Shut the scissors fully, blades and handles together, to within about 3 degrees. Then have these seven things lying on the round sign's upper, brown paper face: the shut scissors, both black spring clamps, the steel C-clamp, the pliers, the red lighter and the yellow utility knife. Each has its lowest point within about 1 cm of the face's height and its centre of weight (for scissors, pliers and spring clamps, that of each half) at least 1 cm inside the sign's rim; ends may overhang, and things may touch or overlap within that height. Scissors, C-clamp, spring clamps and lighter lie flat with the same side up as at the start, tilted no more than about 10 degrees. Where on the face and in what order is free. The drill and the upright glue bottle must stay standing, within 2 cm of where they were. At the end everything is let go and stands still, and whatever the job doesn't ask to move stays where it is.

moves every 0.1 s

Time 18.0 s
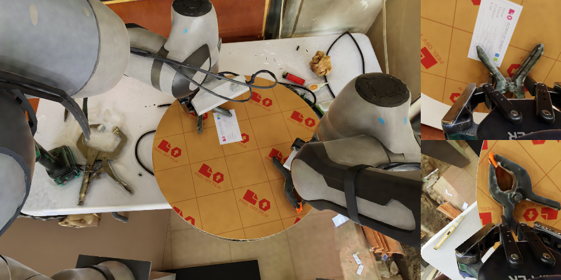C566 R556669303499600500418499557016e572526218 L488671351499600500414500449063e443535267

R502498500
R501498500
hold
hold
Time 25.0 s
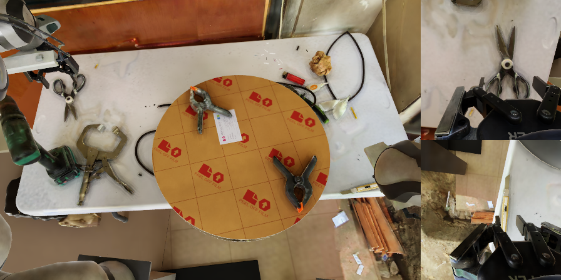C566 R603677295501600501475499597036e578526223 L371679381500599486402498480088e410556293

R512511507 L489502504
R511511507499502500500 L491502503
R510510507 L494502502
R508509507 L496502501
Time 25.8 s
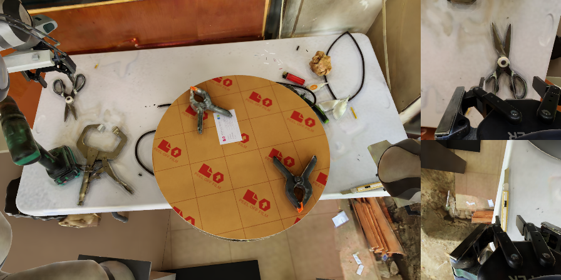C566 R606679296501600501477500597036e580526226 L368680381501599486402499481088e409557294

R500505502
R498503501
R498500500
R499498499
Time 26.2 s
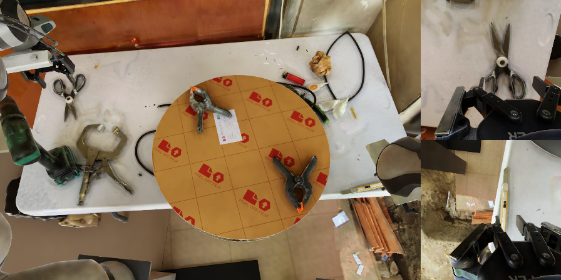C566 R606681297500600500477500597036e581527230 L368680381502599486402499480088e409558294

R500497498
R500497498
R500497498
R500497498
R500497498
R500497498
R500497498
R500497498
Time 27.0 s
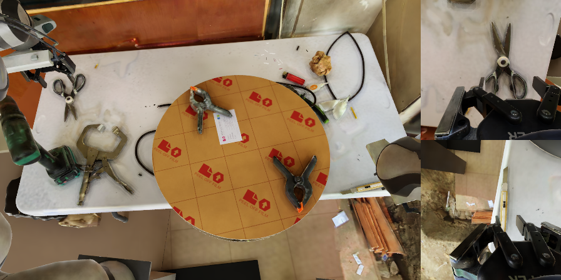C566 R606680297500600500477500597036e581527230 L368680382502599486402499481088e409558294

R500498497
R499499497
R499499497
R499500499
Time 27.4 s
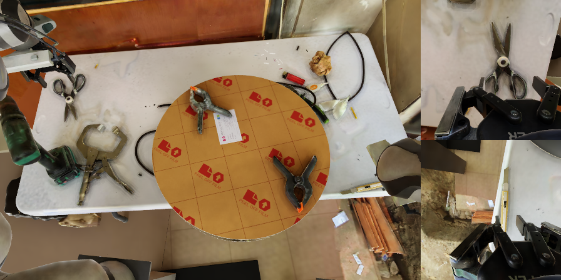C566 R606680297501600500477500597036e581526228 L368680382502599486402499481088e409558294

hold
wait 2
R499503501 L500505499
R499505501 L501511498
R499507501 L501519497
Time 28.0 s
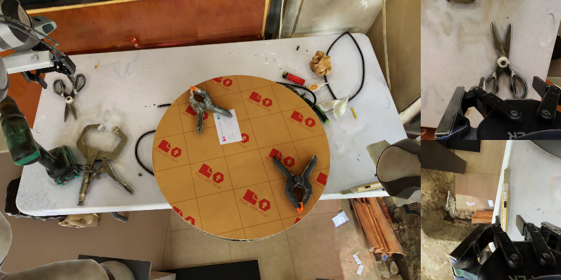C566 R606680296501600500477500597036e580526228 L368681381502599486402500481088e409558294

R499509501 L501525497500499500500
R499511501 L500526498
R499514502 L500524499
R499517503 L500519500
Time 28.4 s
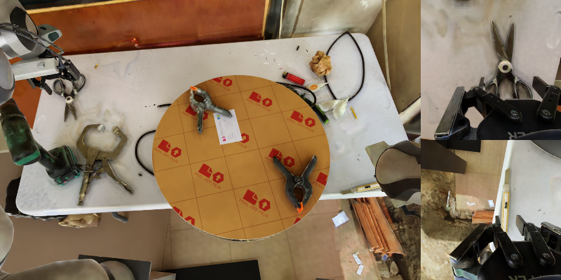C566 R605680296501600500477500597036e581526229 L369688380503599484402500480088e408561296

R500520503 L500514501
R500521503 L500510501
R500521503 L500508501
R500519504 L500507501
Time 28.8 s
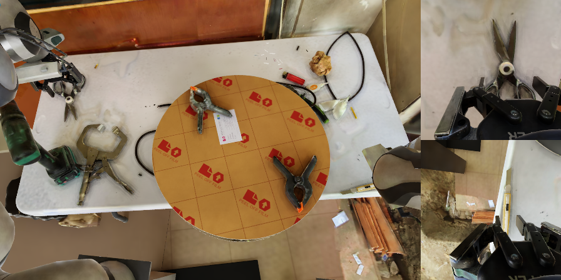C566 R605683296502600500477500597036e582527232 L369691380503599484402500480088e408562297

R500518504 L500506501502499501500
R500516505 L500505501
R501515505 L500504501
R501514505 L500503501
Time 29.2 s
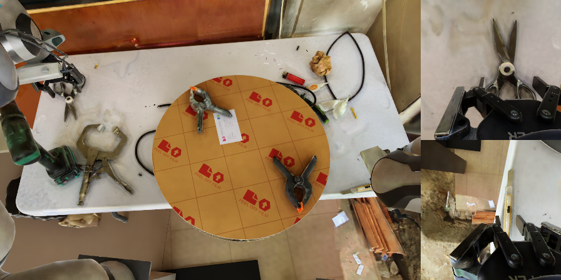C566 R605686295502600500477500597036e584527234 L369691380503599485402500480088e408563297

R501514506 L500503501
R501514506 L500503500
R501513506 L501502499
R502513506 L500500502501499500490
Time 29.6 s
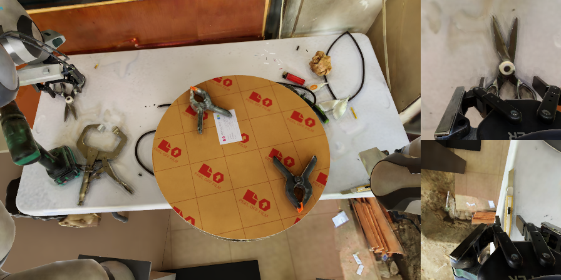C566 R605687295502600500477500597036e585528236 L369692380503599486402500480088e408563297

R502512506 L499498505500499500490
R502512506 L499496507500499500481
R502512506 L498495509500500500490
R502511506 L498494510500500500481
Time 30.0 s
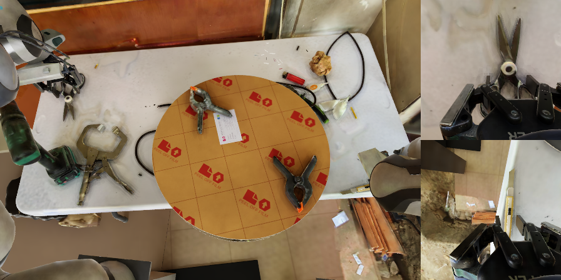C566 R604687295502600500477500597036e585528237 L369692381502599487402500479068e408563297

R503511506 L498495510499500500489
R503510506 L497496510499500500480
R503510507 L497497509498500500489
R503510505 L497498509498500500480
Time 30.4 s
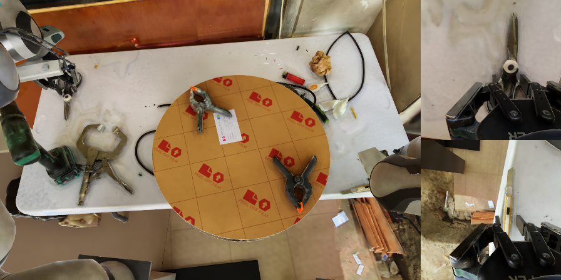C566 R605688296501600501477500597036e586529238 L368691383502599488402500479048e407563298

R502509503 L497499509498500500490
R501506501500501501464 L498499507498500500460
R500503500500501501464 L498500505498500500462
R500499499500500500465 L498500504498500500463
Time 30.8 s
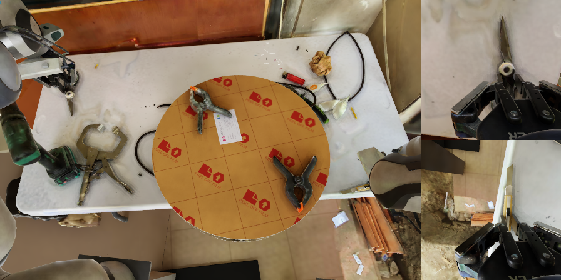C566 R605691297500600500477500597016e588530242 L368690385502599488402500479030e407564298

R500497499500500500482 L498500503498500500470
R499497498500500500485 L498500502498500500470
R499497498500500500485 L498500502498500500470
R499497498500500500485 L498500502
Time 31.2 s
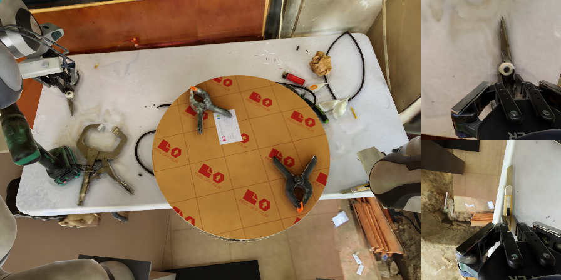C566 R605691297500600500477500597014e588530242 L368690385502599488402500479030e407564299

R499497498 L498500502
R499497498
R499497498
R499497498
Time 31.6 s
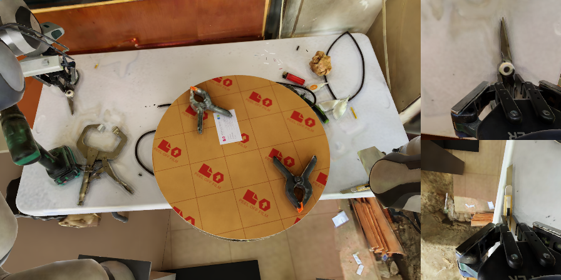C566 R605691297500600500478500598014e588530242 L368690386503599487402500479030e407566299

R498491499 L500494498
R497485500 L501488497
R493470503 L504473495
R490458505 L508458492
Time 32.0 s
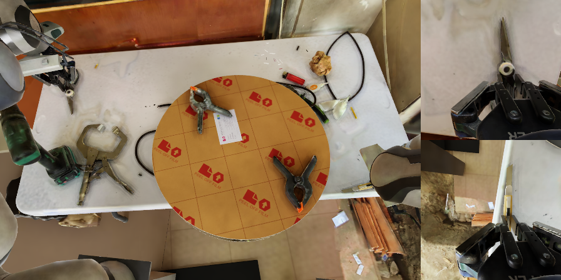C566 R605687297499600499479500598014e585528237 L368689386503599486402500479030e407565299

R484445510 L515441487
R480436514 L521430482
R479436516 L525430478
R480439516 L526435474
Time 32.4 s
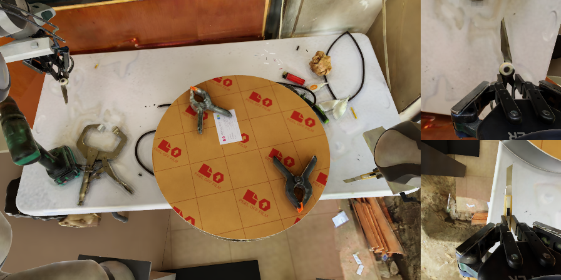C566 R600671301500600499477501597014e576526221 L372672386504599487402501478030e410557293

R484453513 L521450474
R488466511 L516464476
R492482508 L509479480
R495492506 L505489484
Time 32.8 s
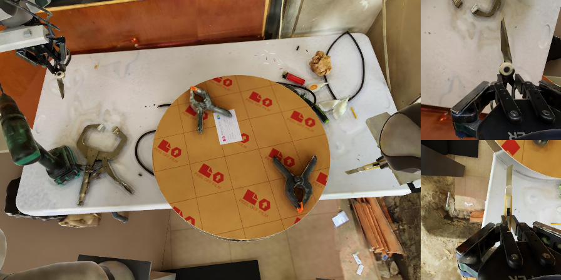C566 R597660303500600501475499597014e571527210 L376661383504599487402501478030e412550288

R496498505 L503494486
R497499505 L503496488
R497499505 L502495489
R497499505 L502494490
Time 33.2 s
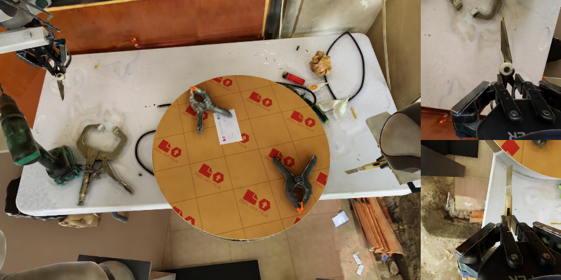C566 R597660303500600501476499597014e571527210 L377662381504599486402500478030e413549287

R497499505 L502493492
R498500504 L502494494
R499501503 L501496497
R500502502
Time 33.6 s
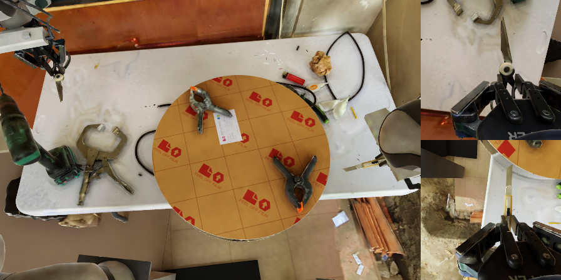C566 R596659304500600501477499597014e571527210 L377660379502599486402499479030e414547285

R501503501 L499502502
R501503500 L499503503
R501503500 L499503503
R501502501 L499502503
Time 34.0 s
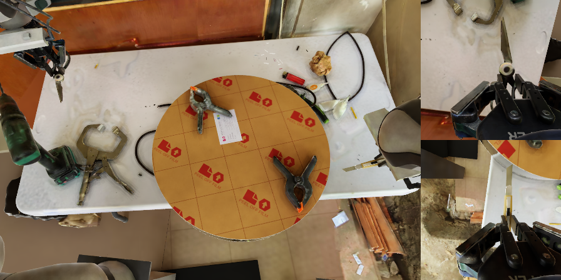C566 R596660304500600500478500597014e571526211 L377660379502599486402499479030e414546285

L499502503
L499502503
L499502502
R502499500 L499502502
R502499500 L499501502
L499501502
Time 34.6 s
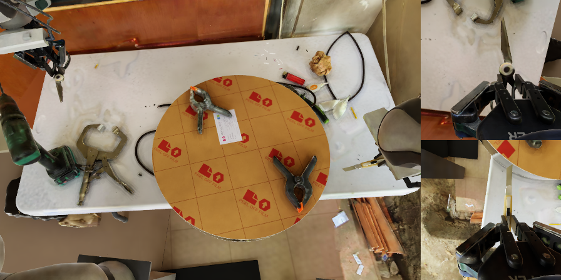C566 R596660304500600500477500597014e572526212 L377660379502599486402499479030e414546285

L499501502
L499500503
L499500502
L500499502
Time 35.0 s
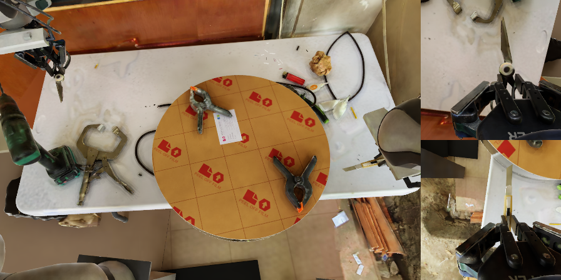C566 R596660304500600500477500597014e572526212 L377660379502599487402499479030e414547285

hold
hold
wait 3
R498500501500498500490 L507500495
R495500504500495500490 L514500491499502499490
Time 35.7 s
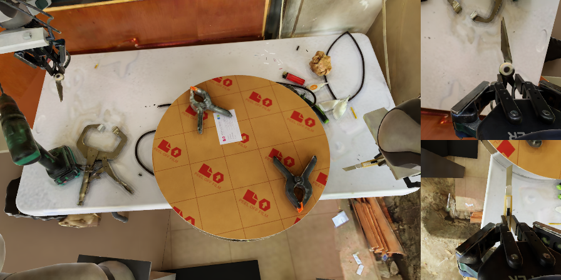C566 R596660304500600500477500597014e572526212 L377660380502599487402499479030e414547285

R489500509500491500490 L526501483499503499490
R482500513500487500490 L537501474500504499490
R480501515500486501490 L540499471500505500490
R478502516500484501490 L543495467501505500490
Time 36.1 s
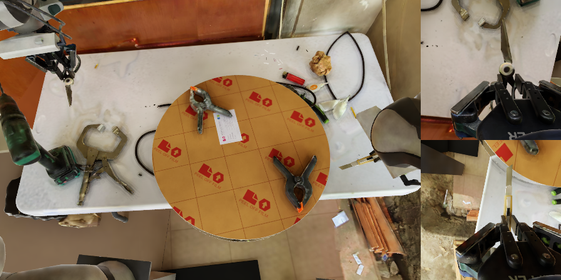C566 R594659307502600501470500596014e572526212 L384662377502599485402500482030e416546284

R478504517499483501490 L544493464502505500490
R477505519499482501490 L544493462502505500490
R482505515499485502490 L534494468502504501490
R481505516498485502490 L534495467502504501490
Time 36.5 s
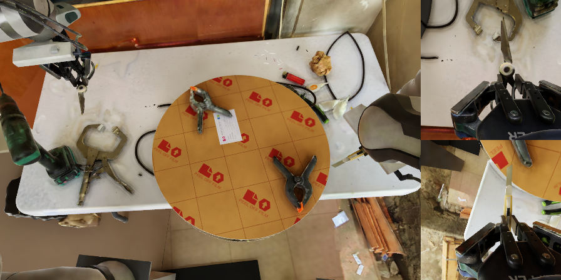C566 R588659311502600502456499590014e573526215 L397662369501599485401500488030e420540277

R480505516498484502490 L535496467502504501490
R478505518499482501490 L540497465502505500490
R481505515499485501490 L533496471502504500490
R480505515499485501490 L534495470502504500490
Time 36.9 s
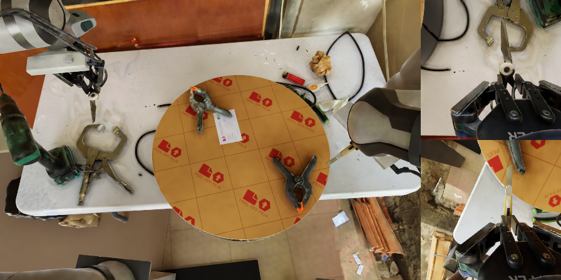C566 R584659315502600502446499584014e574526218 L406663363501599484400500491030e423536272

R480505516498484502490 L534495469502504500490
R477504518498482502490 L539496466502505501490
R481505515498485502490 L531496471502504501490
R480505515498485501490 L533495469502504501490
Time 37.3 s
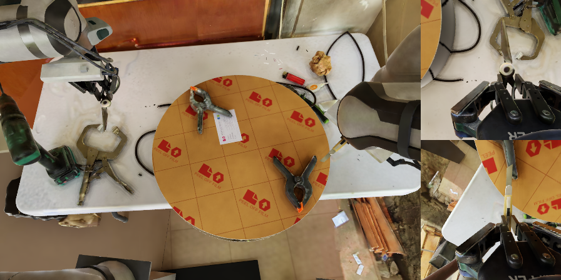C566 R579658320501600502435499576014e574526222 L417663356500599484400500496030e425533267

R479505516498484501490 L534495468503504500490
R476505518498482501490 L538496466503504500490
R480504514498485501490 L530496471503504500490
R479505515498485502490 L532495470502504500490
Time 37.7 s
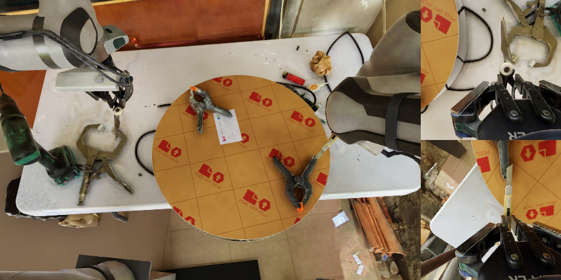C566 R573658324501600502426500567014e575526226 L427663350500599484400500500030e428531262

R477505516498484502490 L533495469502504500490
R474505519498482501490 L537496467502504500490
R478505515498485501490 L530496472503503500490
R477507515497485501490 L532496471503503500490
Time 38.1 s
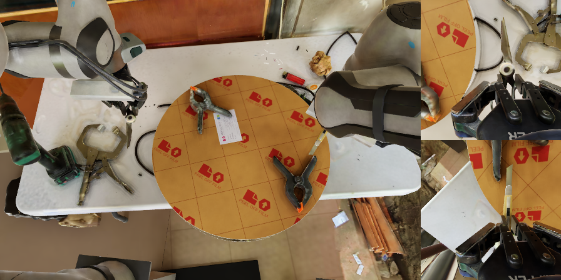C566 R568658329501600503418500557014e575527230 L437663344498599484400499505030e429530257

R477507516497484501490 L533496469503504500490
R475507518497482501490 L537496466503504500490
R479507514497485502490 L530496471503503499490
R480509513497486502490 L531497471503503499490
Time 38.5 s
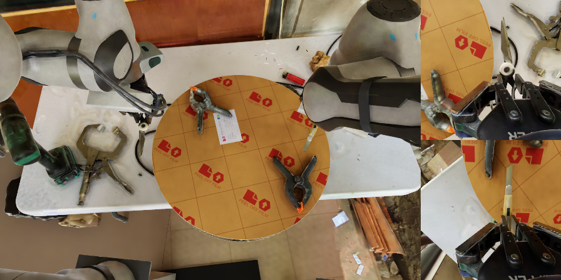C566 R563659333501600503411500546014e575528235 L447663337497599484400498509030e431529253

R481511512497486501490 L532498470502503499490
R481512513497486501490 L536498468502503498490
R482511511497488501490 L531498472502502498490
R482514511498491501490 L528501474502501498490
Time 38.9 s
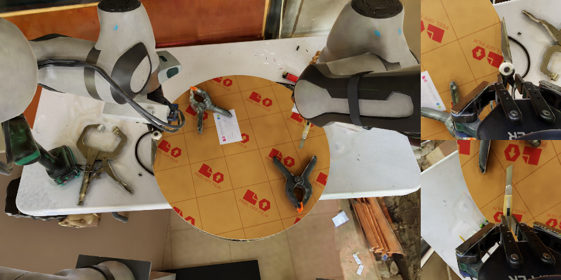C566 R559661337501600502407500537014e576529240 L457664331496599484401498514030e433528250

R483515510498494501490 L523503477502500498490
R484516510498495501490 L520504479502500498490
R485516509498497502490 L517504480502499498490
R486515509499498502490 L515503482502499497490
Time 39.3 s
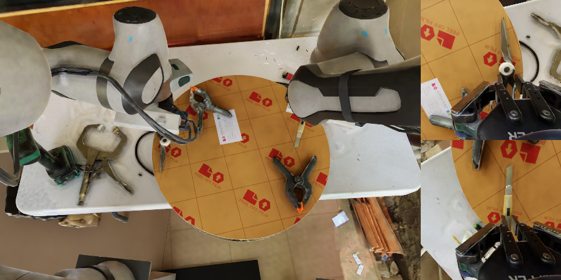C566 R556664338501600501406501534014e576530244 L461666328495599485401497515030e434528249

R488514507 L511504485502499497490
R490513505 L508505488502499498490
R491513503 L506507489502498498490
R492512503 L505508490
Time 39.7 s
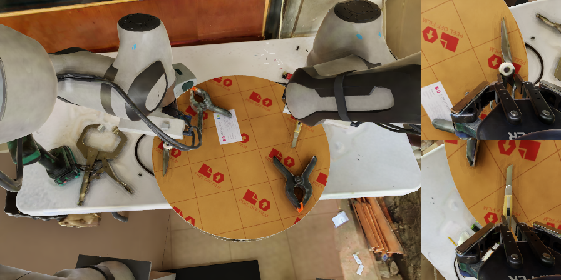C566 R555667340500600501406500533014e576531247 L464668326496599486401498515030e434528249

R492512502 L505508491
R493511502 L504508492
R493509502 L504507493
R493507502 L504505494
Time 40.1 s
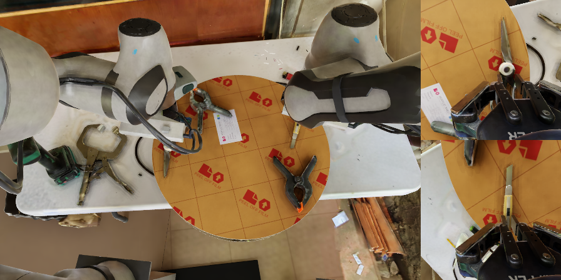C566 R555669340500600501406500533014e577532249 L464669326496599486401498514030e434528250

R494506502 L505504494
R494505502 L504503494
R495504502 L504503494
R497503501 L504503494
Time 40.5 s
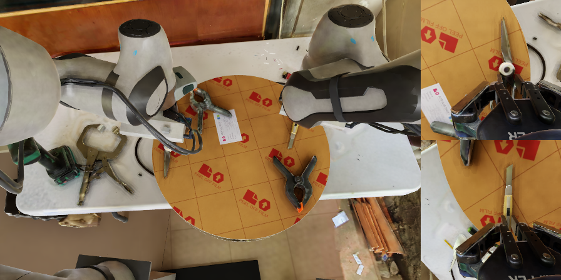C566 R553670340500600501405499533014e576532250 L464670325496599486401498514030e434528250

R499502501 L504502494
L503501495
L501499497
L501499497
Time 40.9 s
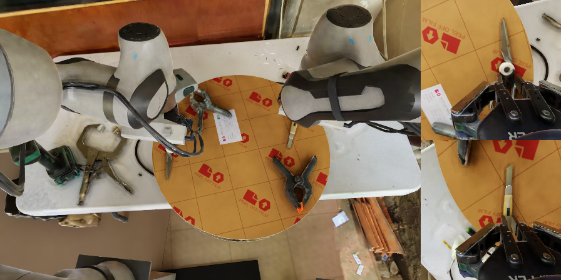C566 R553670341499600500405499533014e577533251 L465670325497599486401499513030e435528250

L500499497
L500499498
L500499498
L500499498
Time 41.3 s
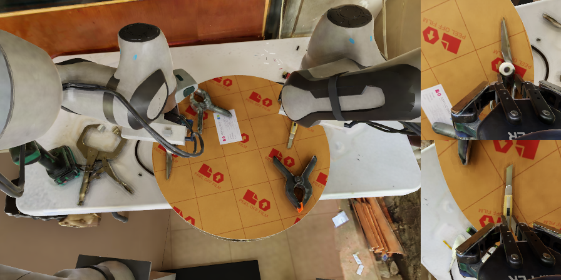C566 R553670341499600500406499533014e577533251 L465670324498599487401499513030e435528250

L499499498
L499499498
L499499499
hold
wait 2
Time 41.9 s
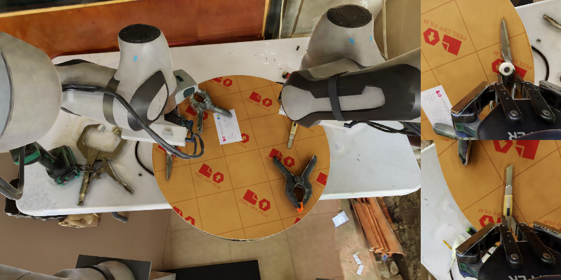C566 R553670341499600501406499533014e577533251 L465670324498599487401499513030e434528249

R500499499500500499519 L499499500500501500514
R500499499500500499519 L499499500500501500514
R500499499500500500519 L499499500500501500514
R500499499500500500510 L499499501500501500509
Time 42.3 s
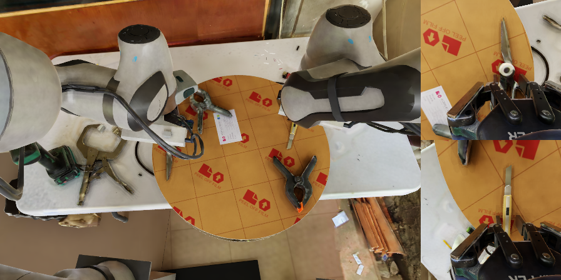C566 R553670341500600501405500532034e576533251 L465670324498599487401499513044e434528249

L499498501
L499499501
L499499501
hold
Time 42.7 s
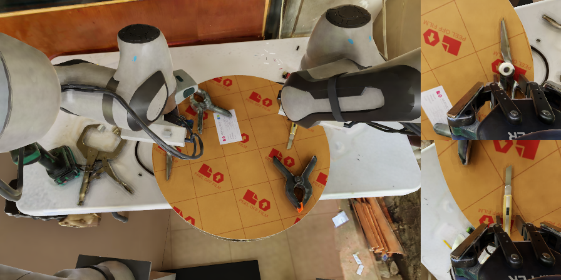C566 R553670341500600501405500532033e576533251 L465670324498599487401499514044e434528249

hold
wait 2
R500492499 L499495501
R500484499 L499490502
R501475502499495500500 L498484502500498500500
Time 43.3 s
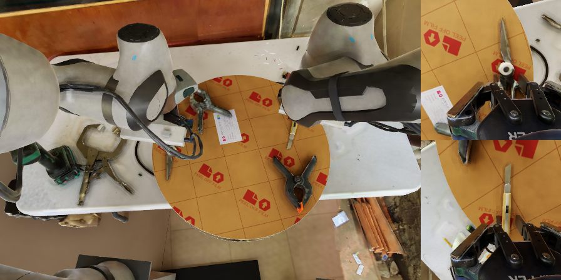C566 R553668341500600502405500532033e576532250 L465669324498599487401499514044e434528248

R501468504499490500500 L496479502500496500500
R500472511498482501500 L494475501500493500500
R499479516498477501500 L491473501501490500500
R500492528497474502500 L481483497502486501500
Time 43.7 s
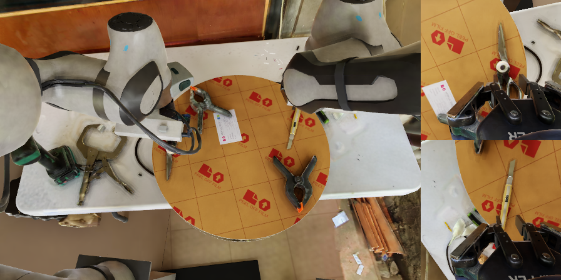C566 R554660344502600503402501520033e576531246 L464664324498599488401499511044e433527243

R501502537497474502500 L473494493502484501500
R501508533497480502500 L475501491501487501500
R503515537496480502500 L471508488502486501500
R505518540496477501500 L469511489503484501500
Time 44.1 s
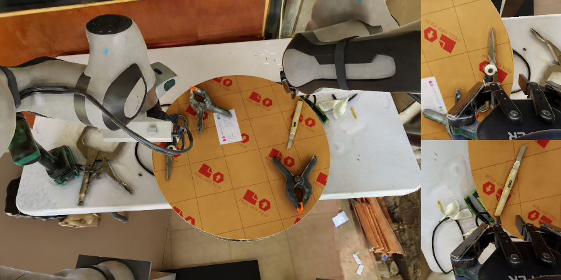C566 R554658352501600503400501499033e577532251 L457662322498599488400498499044e431526238

R505519545496474501500 L465515488504482501500
R506520547497472501500 L461517487504481501500
R505522548497472501500 L459518487505480501500
R505523547497471501500 L458518487505480501500
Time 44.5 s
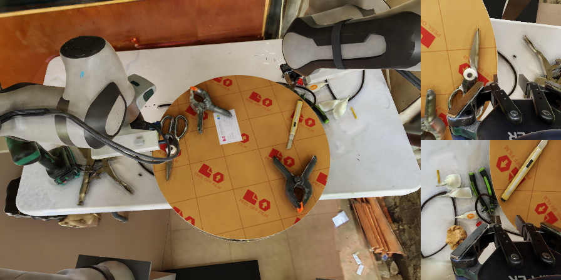C566 R555661365501600503405502470033e579538262 L445668317500600491402498480044e430526235

R505525545497471501500 L458517487505480501500
R504526545497471501500 L458516487505481502500
R504529544497472501500 L459516488505481502492
R503530543497472502500 L459516488505481502492
